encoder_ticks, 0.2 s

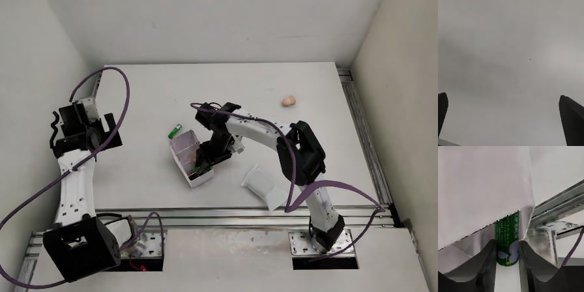R joints 46 125 102 -63 -21 107, 233 87 90, -22 29 -93, -85 -52 4, 18. L joints 19 63 54 -37 0 1, 280 402 188, 65 23 -73, 30 -95 -3, 90. Camera -175 21 939, 50 0 -86, -1 -100 -1
2569,3473,3211,1327,1806,3266,18,2264,2761,2663,1622,2045,2065,90

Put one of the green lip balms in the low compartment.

2568,3478,3221,1314,1806,3266,0,2264,2761,2663,1622,2045,2065,90
